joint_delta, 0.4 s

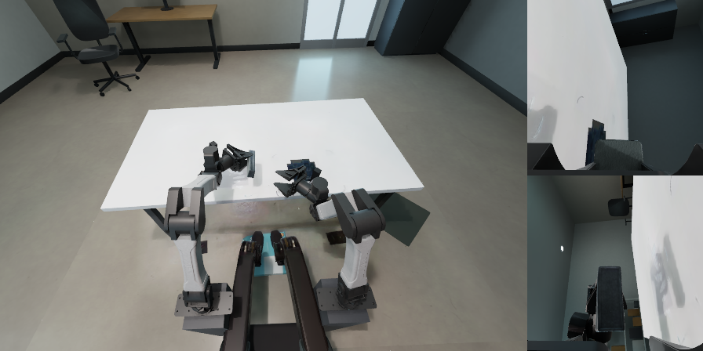R joints 11 113 45 69 -33 96, 429 -32 111, 72 70 2, -5 8 -100, 74. L joints -3 119 80 24 39 -71, 537 81 129, 71 -67 -19, 2 -26 97, 42. Camera -120 27 810, 63 0 -78, -3 -100 -2

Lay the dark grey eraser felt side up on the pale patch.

R455422423534445511500 L563470539277503720458
